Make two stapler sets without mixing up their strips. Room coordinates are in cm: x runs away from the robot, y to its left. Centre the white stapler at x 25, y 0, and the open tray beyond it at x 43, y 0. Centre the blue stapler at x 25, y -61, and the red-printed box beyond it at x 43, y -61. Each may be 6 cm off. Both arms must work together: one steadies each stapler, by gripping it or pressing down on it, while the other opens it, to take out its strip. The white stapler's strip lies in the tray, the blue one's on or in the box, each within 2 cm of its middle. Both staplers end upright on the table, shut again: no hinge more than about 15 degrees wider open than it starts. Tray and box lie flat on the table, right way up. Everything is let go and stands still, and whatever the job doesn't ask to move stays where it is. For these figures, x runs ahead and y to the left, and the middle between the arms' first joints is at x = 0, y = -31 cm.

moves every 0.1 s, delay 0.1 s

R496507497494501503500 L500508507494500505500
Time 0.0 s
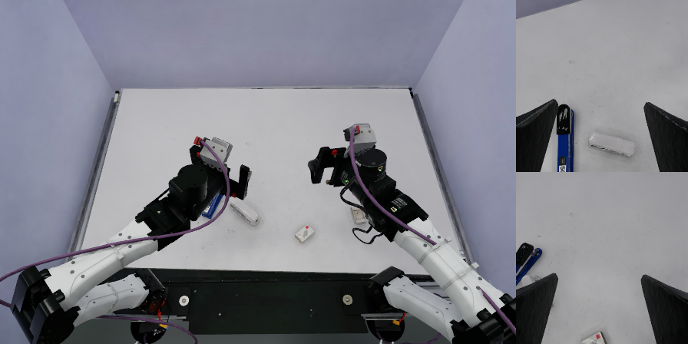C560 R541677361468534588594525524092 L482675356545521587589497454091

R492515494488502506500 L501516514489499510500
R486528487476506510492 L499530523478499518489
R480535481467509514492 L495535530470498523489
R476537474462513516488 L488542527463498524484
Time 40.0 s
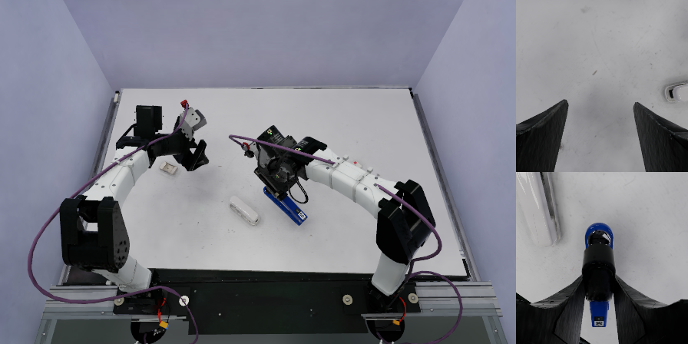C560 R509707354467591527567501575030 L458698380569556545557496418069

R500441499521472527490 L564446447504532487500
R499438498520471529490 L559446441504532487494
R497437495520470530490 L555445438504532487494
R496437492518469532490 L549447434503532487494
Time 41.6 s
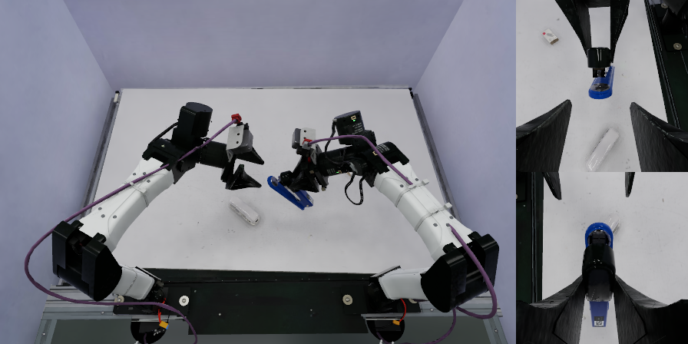C560 R517679346412546506511508599030 L500670346595530494493502400062

R496469500509495508490 L502504500497498502500
R496469500508495508490 L502504500497498502500
R496469500508495508490 L502505500497498502500
R496469500508496508490 L502505500497499502500
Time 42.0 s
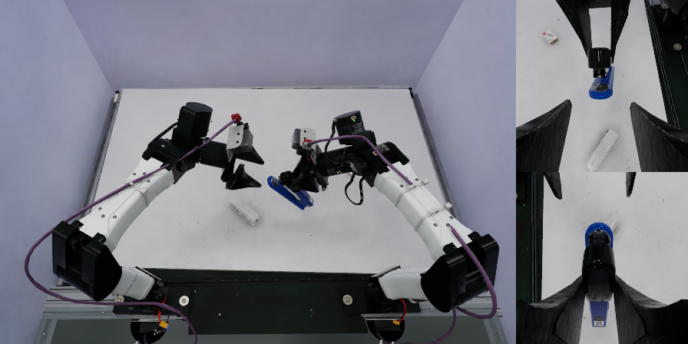C560 R517679345412546506510508599030 L500670346595530494494501400062

R495469500508496508490 L502505500497499502500
R495470500508496508490 L502505500497499502500
R496470501508496508490 L502505500497499502500
R496470501509496508490 L502505500497499502500
R496470501509496508490 L502505500497499502500
R496470501508496508490 L502505500497499502500
R500500500500500500490 L500500500500500500500
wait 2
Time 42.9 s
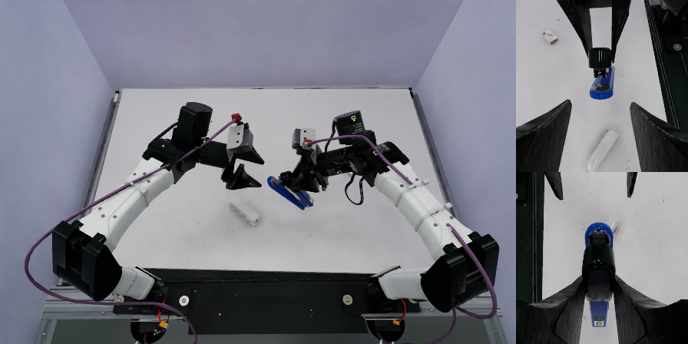C560 R517679345412547506511508599030 L500670346595530494494501400062

R499496500
R498493501502499502490
R498492501502499502490 L500501500499500501500
R498492501502499502490 L501504500498499502500
R498492501502499502490 L502505499497499502500
R498492501502499503490 L502505500497499502500
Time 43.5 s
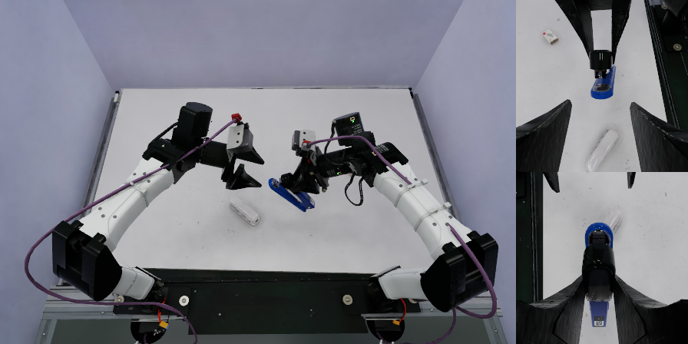C560 R517681345413548506511509599030 L500670346595530495494501400062

R497491501503499503490 L502505499497499502500
R497492501503499503490 L501504500498499502500
R497491501503499503490 L501503500
R497492501503499503490 L500503500
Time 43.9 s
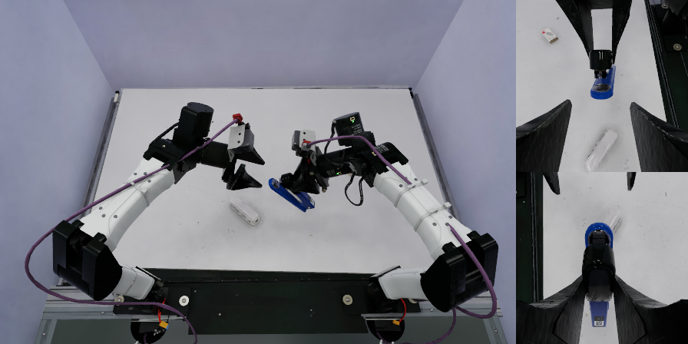C560 R517681345413548506512509599030 L500670346595530495494501400062

R498492501503499503490 L500503499
R498492501503499503490 L501503499
R497492501503499503490 L501503499
R497492501503499503490 L500503499
R498492501503499503490 L500503499
R497492501503499503490 L500503499
R497492501503499503490 L500503499
R497492501503499503490 L500503499
R497492501503499503490 L500503499
R496484502505498505490 L500503499
R494470502509496509490 L500502499
R494462502510495510490 L500502499
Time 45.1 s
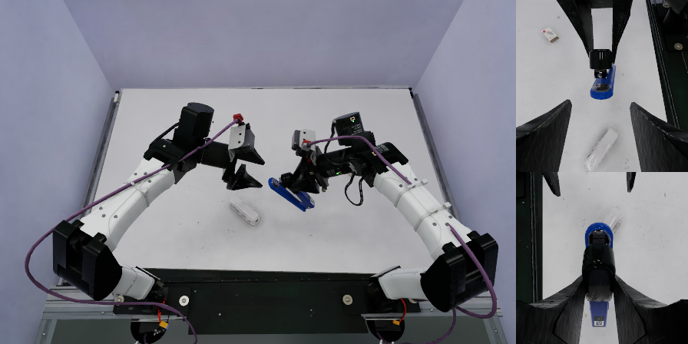C560 R517680345412548506512509599030 L500670346595531495495501400062

R494464501510495510490 L500502499
R496466501509495509490
R497471500508496507490
R498475501507497506490
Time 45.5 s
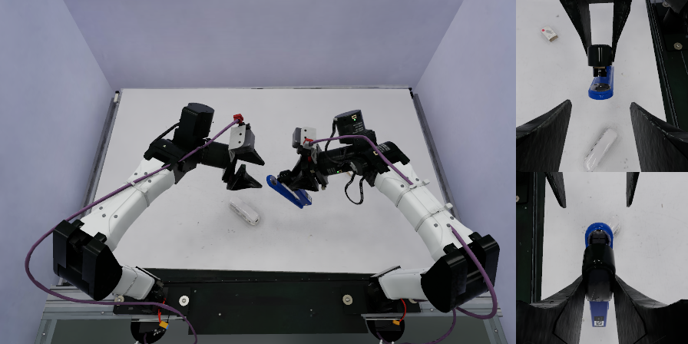C560 R516677345411545505509507599030 L500671346595531495495500400062

R498476500507497506490
R499477501507498505490
R499478501506497505490
R499478501507498505490
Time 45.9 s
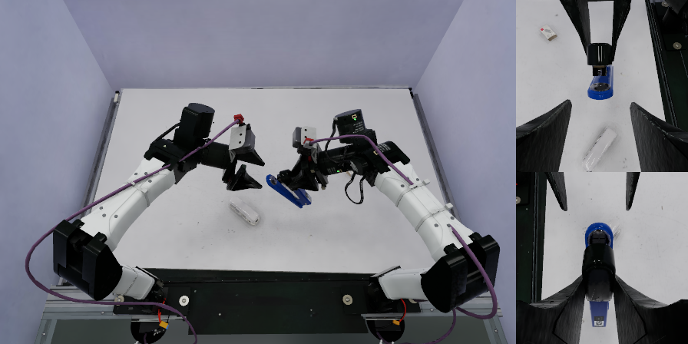C560 R516677345410544505509507599030 L500671346595531495495499400062

R499478501507498505490
R499478500506497505490
R499478501506498505490
R499478501506498505490
R499478501507498505490
R499478501507498505490
R499478501507498505490
R500500500500500500490
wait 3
R500484501505499504490
R500470502509497507490
R500459502513496509490
R500449501516495512490
R499452500515495511490
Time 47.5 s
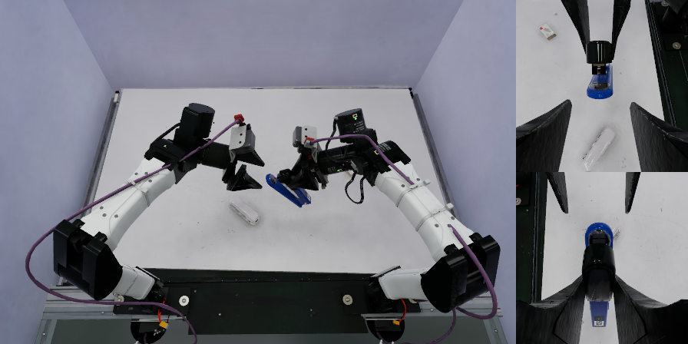C560 R516675346410543505508505600030 L500671346595532495495499400062

R499460499513495509490
R498479499507496505490
R498495500502498502490
R498502500500499500490
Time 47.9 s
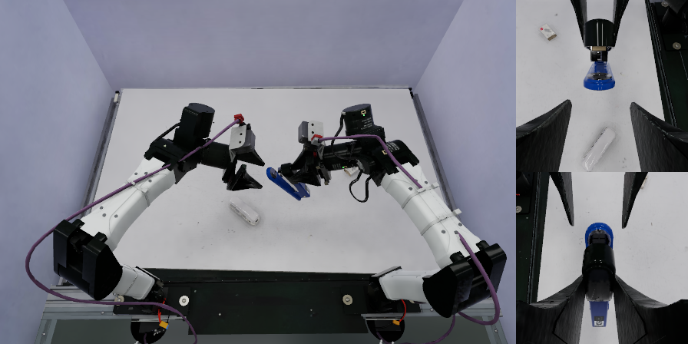C560 R516669346408538506506500600030 L500671346595531495495499400062

R499507501498500499490
R499507502
R499507502
R499504502
R499502502
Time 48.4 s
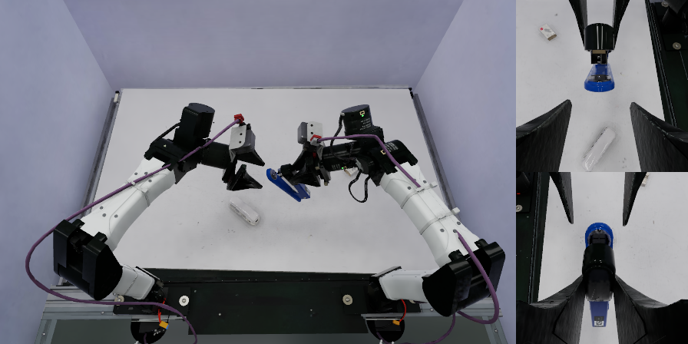C560 R516670346408539506506501600030 L500671346595531495495499400062

R499501502
R499501502
R499501502
R499501502
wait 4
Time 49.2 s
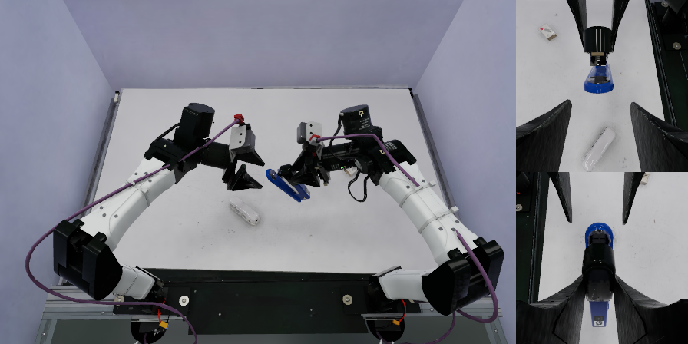C560 R516671346408539505507502600030 L500671346595531495495499400062

hold
L507504501
L514508502
L520510502500501500494
L523511503500500500494
L519509503500499499490
L515506503501498499494
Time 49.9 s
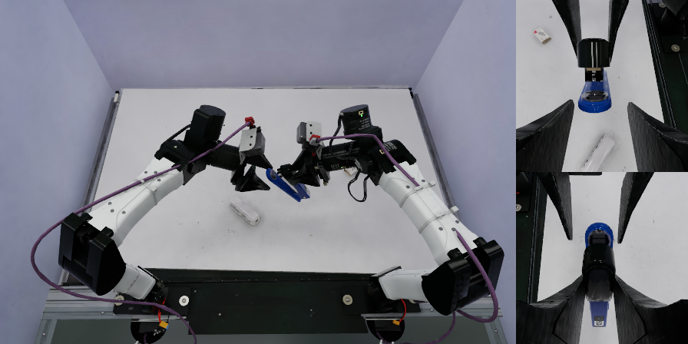C560 R516671346408539506507501600030 L506673345594532492492498400055

L508504504501498499488
L503506504501498500488
L501507503500498500488
L500507503500499500488
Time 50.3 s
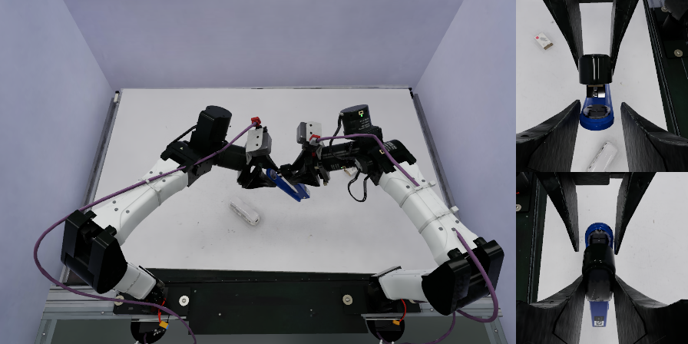C560 R516671346408539506507501600030 L509673346595531493493499400040

L500507502500499500488
L500508501499499501488
L499508500499499500488
L500508500499499500494
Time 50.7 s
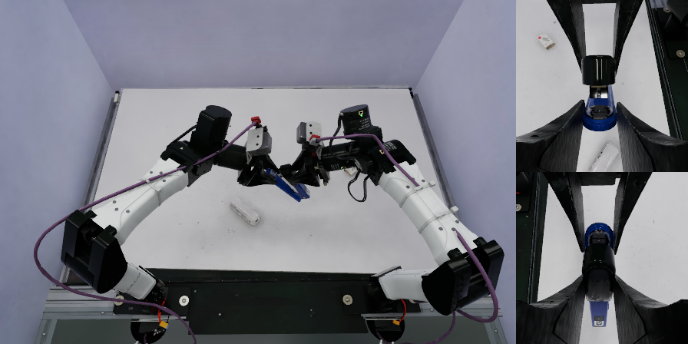C560 R516671346408539506507501600030 L509673346595531494494500400033

L499508500499499500494
L499508500499499500494
L499508500499499501504
L499508500
L499508500
L499508500
L499508500
L499508500
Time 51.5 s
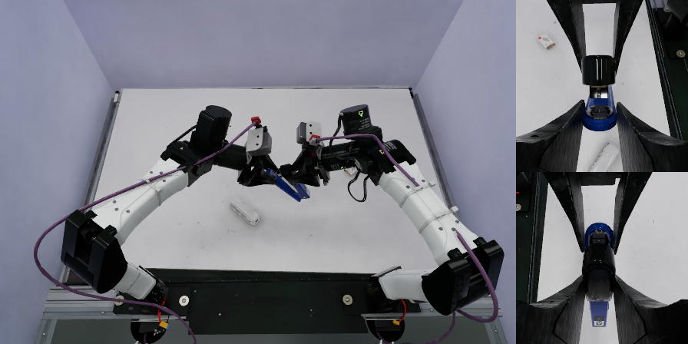C560 R516671346408539506507501600030 L509673346595531494494500400033

L499507500
L499506500
R500498499 L499505500
R500498499 L499505499
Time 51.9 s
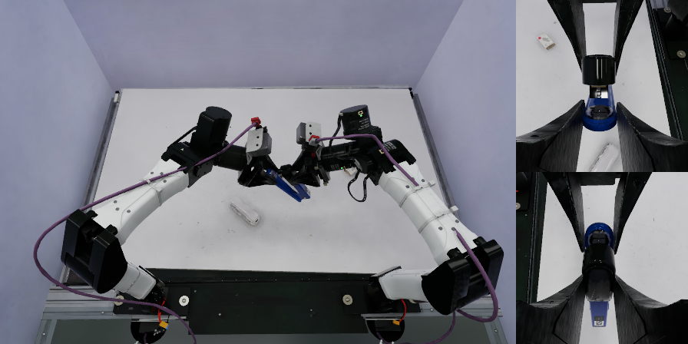C560 R516671346408540506507501600030 L509673346595530494494500400033

R500497499 L499505500
R500498499 L499505500
R499497499 L499505500
R499497499 L499505499
R500497499 L499505499
R499497499 L499505499
R499497499 L499504499
R499497499 L499504499
R499497499 L499504499
R499497499 L492512499499500500506
R499497499 L484521499
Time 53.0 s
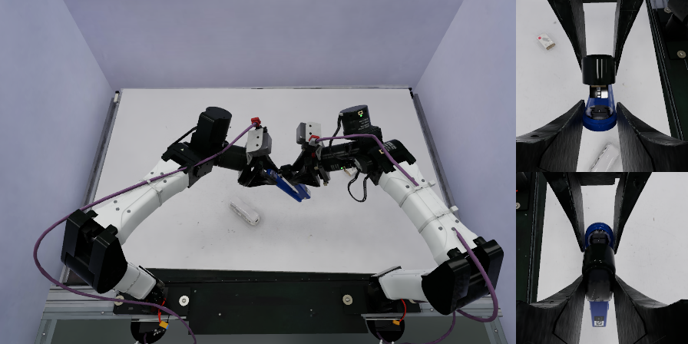C560 R516672346409540506507501600030 L509674346595530494494500400033

R499497499 L478532500499500499500
R498496500 L476536499499501498500
R498496500 L480535498501503496500
R499496500 L484531498503504495500
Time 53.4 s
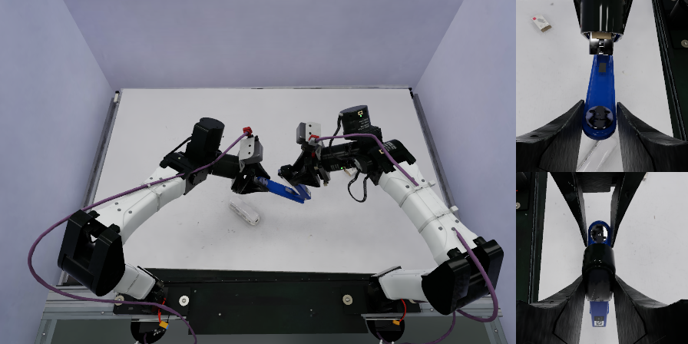C560 R516672346409540506508502600030 L503685347595532496497495400033

R500497500 L490527499505504493500
R501498501 L494527500505504493500
R502500502 L498531501505503493500
R503501503 L502535503504503494500
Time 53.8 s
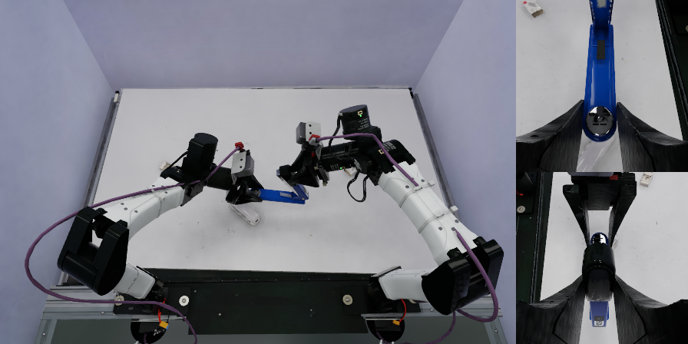C560 R515671345408538504506503600030 L500697345596529495496496400033

R503501503 L506536503503502494500
R503502502 L510537502501502495500
R504503501 L513533500500501495500
R504503500 L514530500499501496500
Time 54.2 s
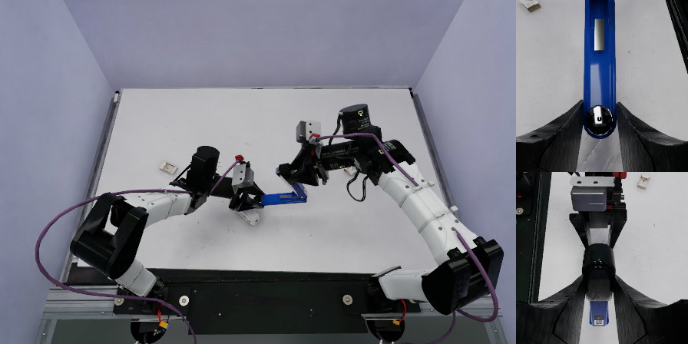C560 R515670346407537505506502600030 L502708346597524495494500400033

R504503500 L511522500
R504503500 L508516501
R504503499 L503510500
R503503498 L500507499
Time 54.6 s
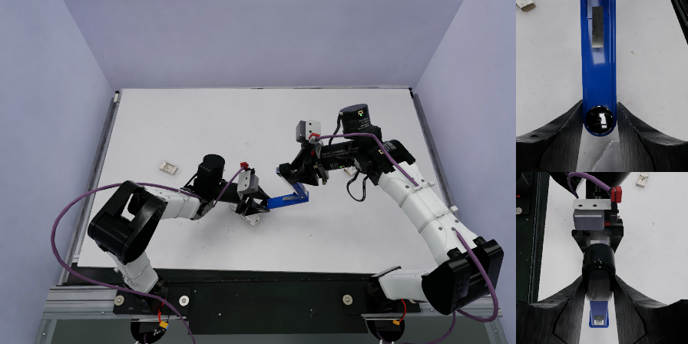C560 R515670346408538506507502600030 L506714346598521494494501400033

R503502498 L499506499498499501518
R503502498 L499505499498500501518
R503502498 L499504499498500501514
R503503498
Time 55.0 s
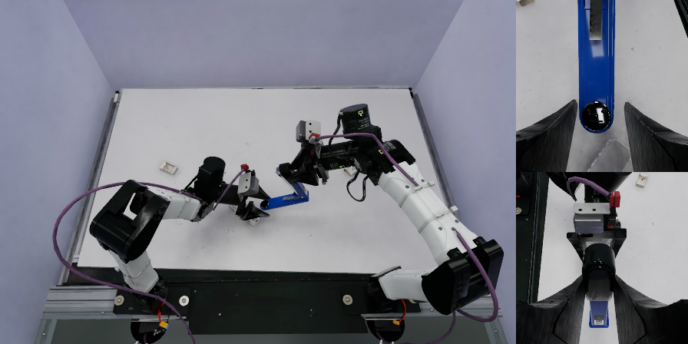C560 R515670346408538506507502600030 L505716345597522495495499400050

R503503498 L501498501
R503503498 L501497501
R503503498 L501497500
R503503498 L501486500
R503503498 L501475500
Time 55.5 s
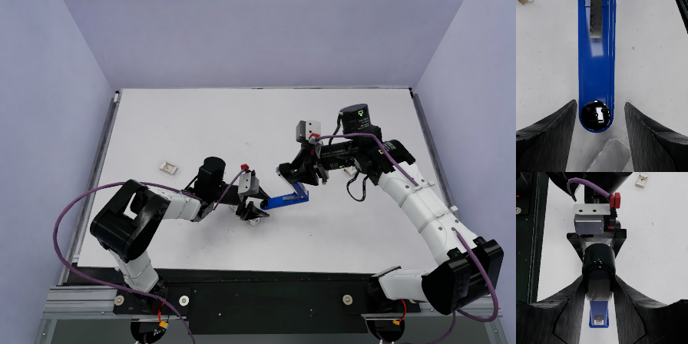C560 R515670346408538506507501600030 L505717346597522495495499400050

R503503498 L501455501
R503502498 L502434503502501498500
R503502499 L503418506504502497500
R502501499 L501417504503502499500
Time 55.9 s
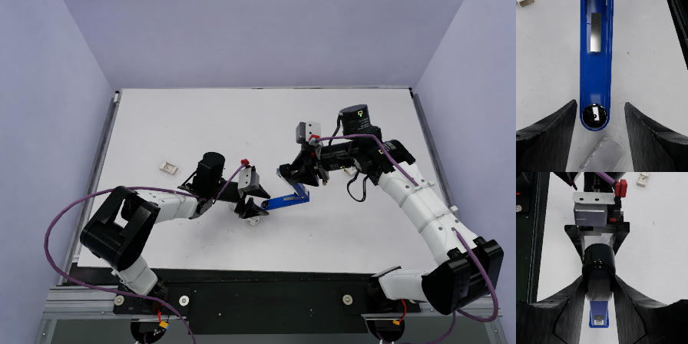C560 R515671346408538505506501600030 L505708345597523495496497400050

L498425501500502501495
L495431498498502502495
L494433496498502503492
L493431495498502502500
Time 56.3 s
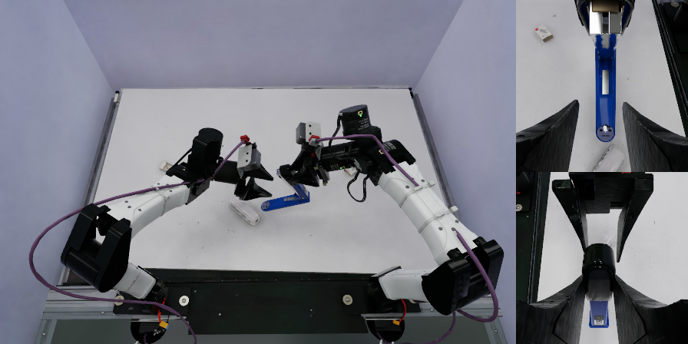C560 R515671346408539505506501600030 L506686347597523495495499400045

L499445494
L504461493
L507481492
L510490494
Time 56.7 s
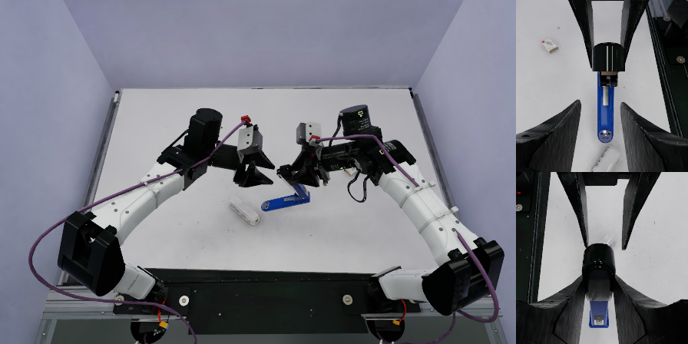C560 R515671346408539505506501600030 L507674347597525495495498400041

L508488497
L505487500
L502486503
L502486503503500498500
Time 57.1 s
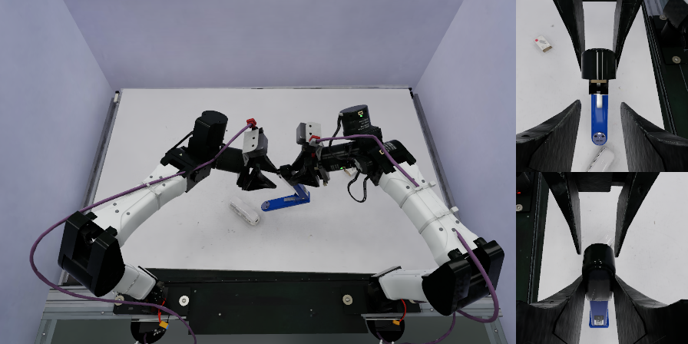C560 R515671345408539505506501600030 L509674346596526494495496400041

L502486502503501498500
L502486502503501498500
L502485501503501498500
L502485501503501498500
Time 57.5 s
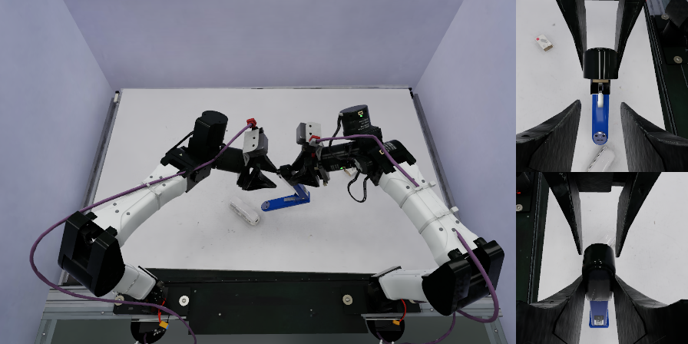C560 R515671345408539505506501600030 L509674346596527495496496400041

L502485501503502497500
L502485501503502497500
L502484501503502497500
L502484501503502497500
L502485501503502497500
L502484501503502497500
L502484501503502497500
L504485501503501497500
L507486500503500497500
L509487499503499497500
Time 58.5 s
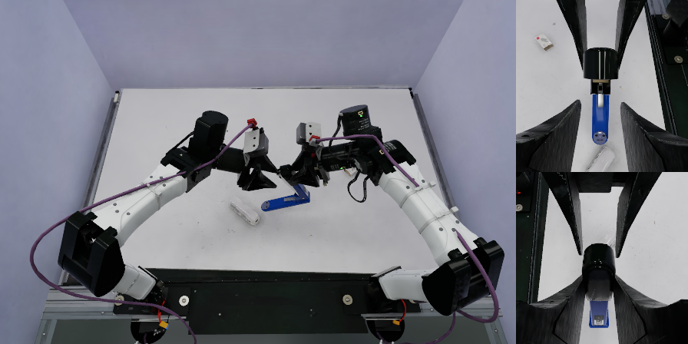C560 R515671345408539505506501600030 L509675346596527495496496400041

L510487500503499497500
L507487501503499497500
L504488502503499497500
L502488503503500497500
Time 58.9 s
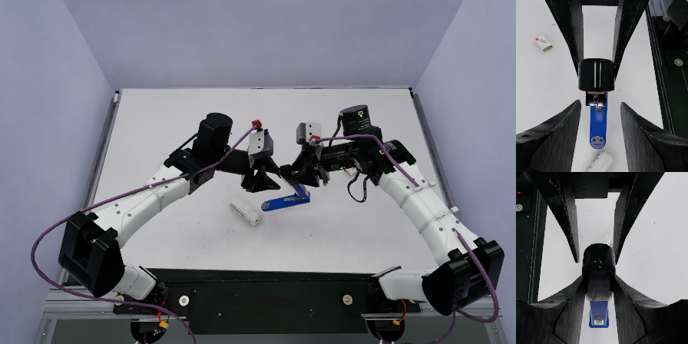C560 R515671345408539505506501600030 L511675345596528496497496400041

L502488502503501496500
L502488501503501496500
L502488501503501496500
L501489501503501497500
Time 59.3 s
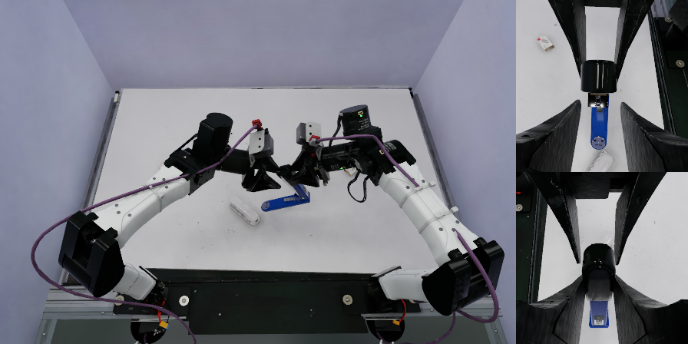C560 R515671345408539505506501600030 L511674345596527497498496400041

L501488501503501497500
L501488501503501497500
L501488500503502497500
L501488500503502497500
L501488500503502497500
L501488500503502497500
L501488500503502497500
L501488500503502497500
L501488500503502497500
L501489500503502497500
L501489500503501497500
L501491500502501498500
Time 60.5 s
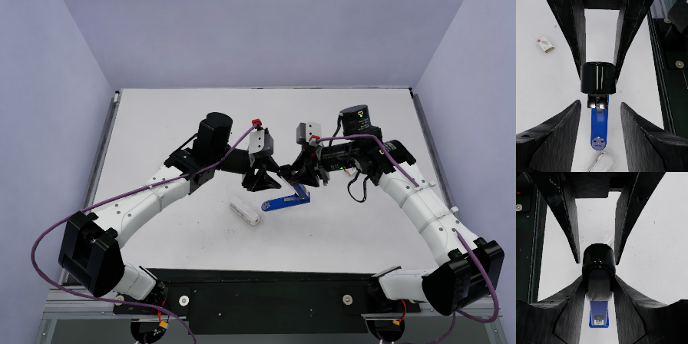C560 R515671346408539505506501600030 L512674345596527497498497400041

L501493500
L501494500
L501494500
L500495500
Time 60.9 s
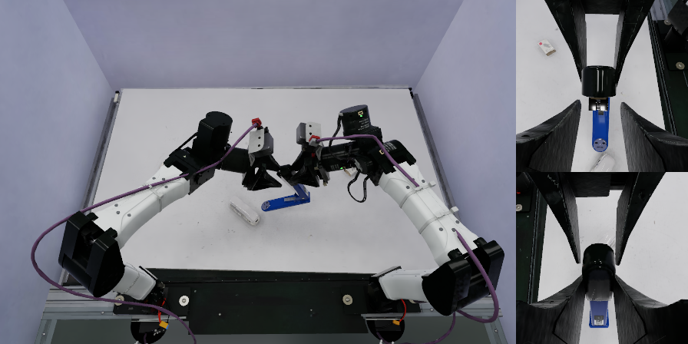C560 R515671346408539505506501600030 L512673346597526497497498400041

L500495500
L500496500
L500496499
L500496499
L500496499
L500496499
L500496500
L500496500
L500497500
L500498499
hold
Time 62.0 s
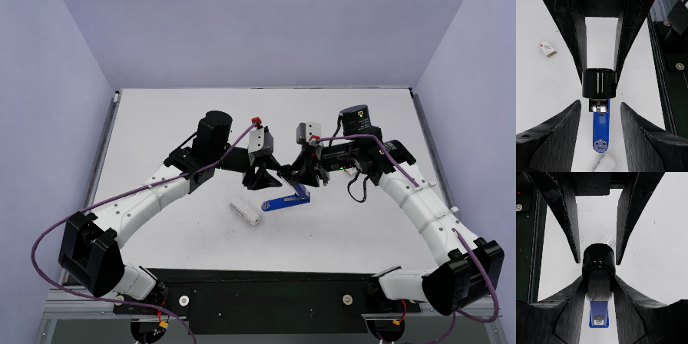C560 R515671346408539505506501600030 L512672346597525497497498400041

hold
L500499500501500499494
L500498500501500499494
L499499500501500499488
L499499499500500500488
L499500499500500500488
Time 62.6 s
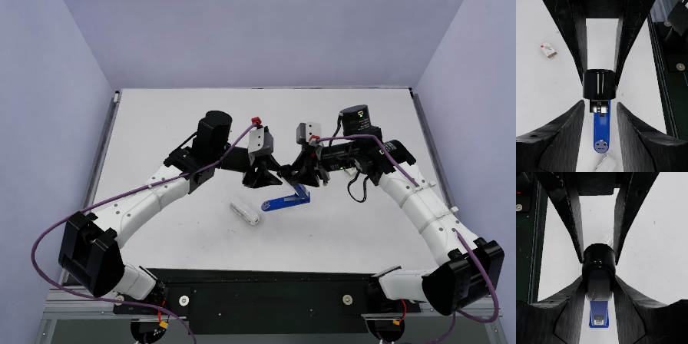C560 R515671346408539505506501600030 L512672346597525497497499400030

L500500499500500500488
L499500499500500500488
L499500499500500500489
L499500499500500500491
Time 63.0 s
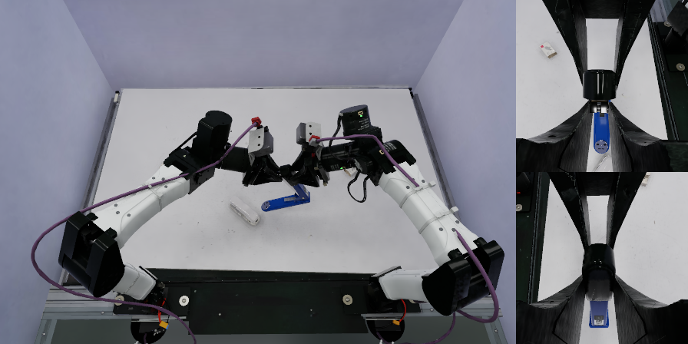C560 R515671346408539505506501600030 L512672346597525497497499400016

L499500499500500500494
L499500499500500500495
L499500499500500500504
hold
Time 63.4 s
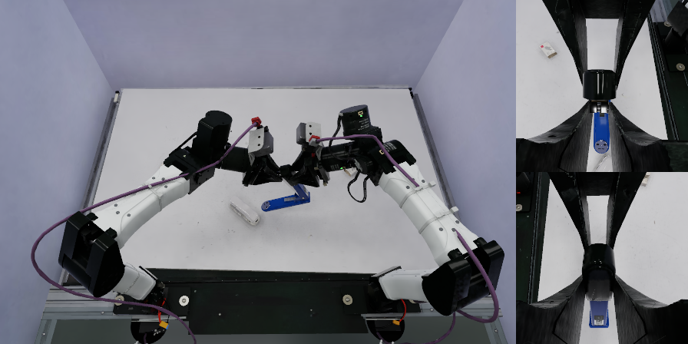C560 R515671346408539505506501600030 L512672346597525497497499400016

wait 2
L492505499500500499506
L485511499
L478519499500501498500
L473526500
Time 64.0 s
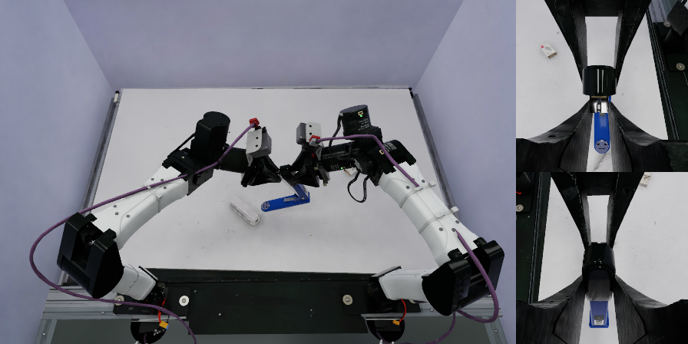C560 R515671345408538504505501600030 L510673345597524497497499400016

L473531501499501498500
R501501501 L475533501
L478536501500500498500
L481537501
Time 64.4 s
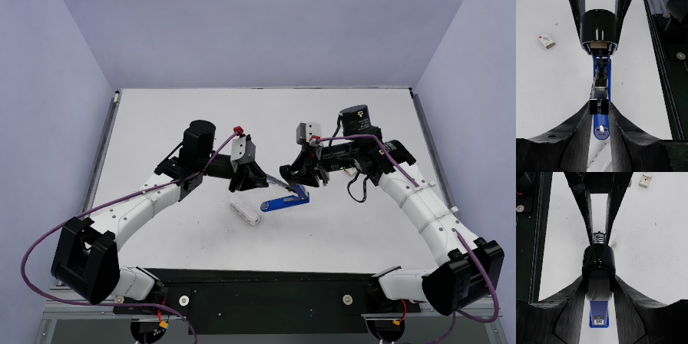C560 R515670345408538504505501600030 L503680346598521496496499400016

L484540501500500499500
L487540501500500499500
L491541501499500499500
L493543501
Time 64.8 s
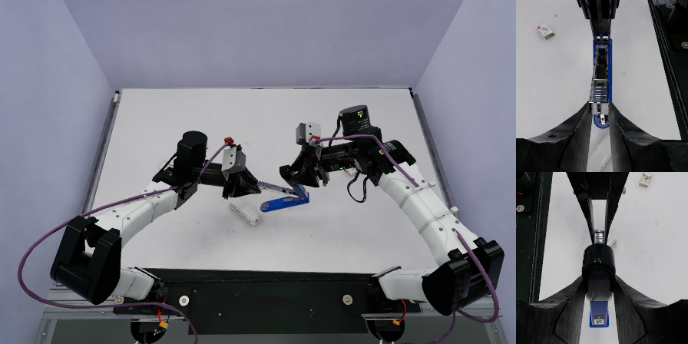C560 R515671345408538504505501600030 L499688345598519497496501400016

L496539501497500500500
L497534501497499500500
R499498501 L497525501497499501500
R499498501 L497520501496499501500
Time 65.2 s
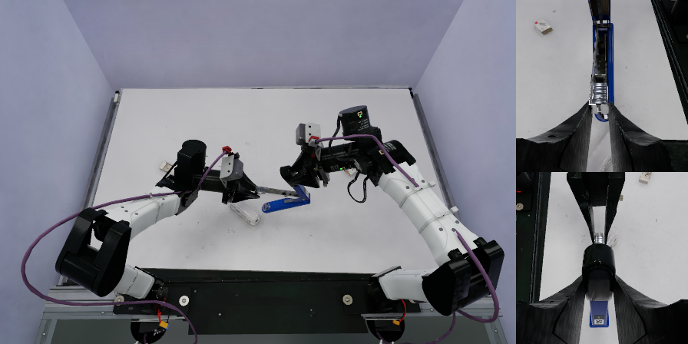C560 R516671345408540505506502600030 L498695345599516496496502400016

R499498501 L497518501496499502500
R499497501 L497517500495499502500
R499497501 L497517500495499502500
R499497501 L497517500495499502500
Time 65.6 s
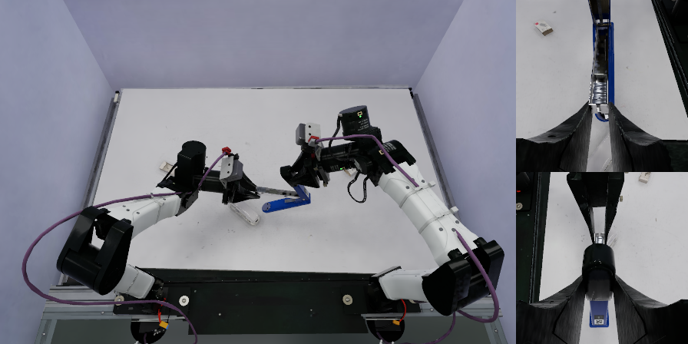C560 R516671345408540505506502600030 L498695346599516496495503400016

R499497501 L497517500495499502500
R499497501 L497517500496499503500
R499497501 L497517500496499503500
R499497501 L496517500495499503500
R499497501 L496517500495499503500
R499497501 L497517500495499503500
R499497501 L497517500495499503500
R499497501 L496517500495499503500
R499498501 L496517500495499503500
R498498501 L496517500495499503500
R498498500 L497517500495499503500
R498498500 L497517500495499503500
R499498500 L497516499495499503500
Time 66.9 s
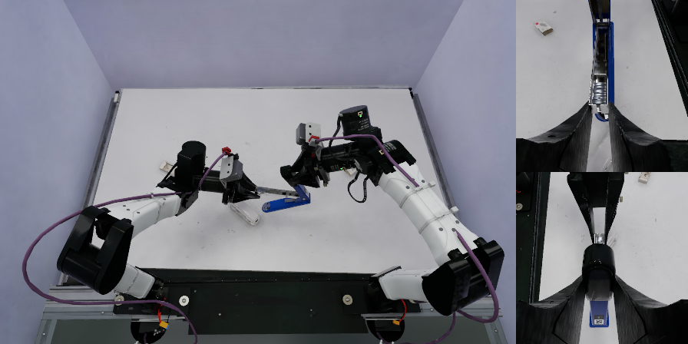C560 R516671345408540505506502600030 L498696346599516496495503400016

R499498500 L497516499496499502500
R499498500 L497515499496499502500
R499498500 L497515499496499502500
R499498500 L497515499495499503500
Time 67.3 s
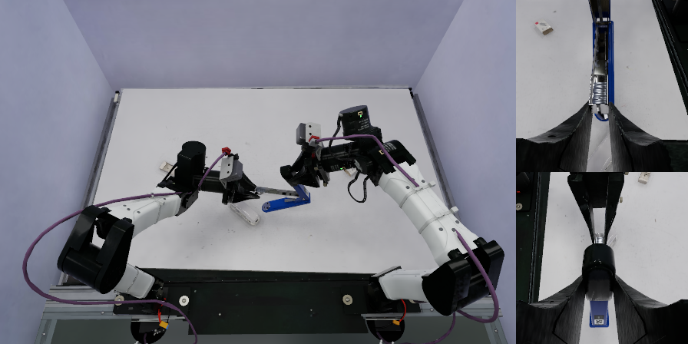C560 R516671345408539505506502600030 L498696346599516496496503400016

R499498500 L497515499495499503500
R499498500 L497515499495499503500
R499498500 L497515499495499503500
R499498500 L497515499495499503500
R499498500 L497514499496499502500
L497512499496499502500
L498509498497499502500
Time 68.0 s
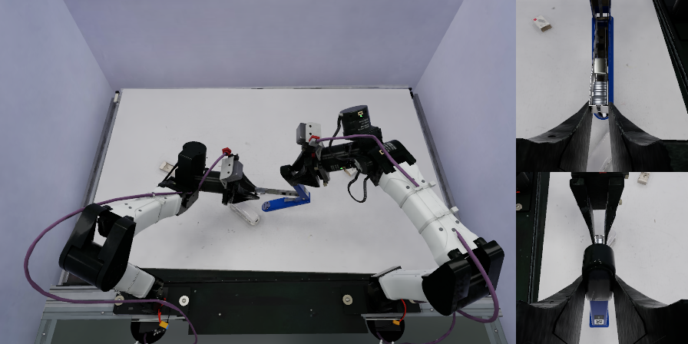C560 R516671345408539505506501600030 L498698346599516496496501400016

L499505499
L499504499
L499504499
L499503499499499501527
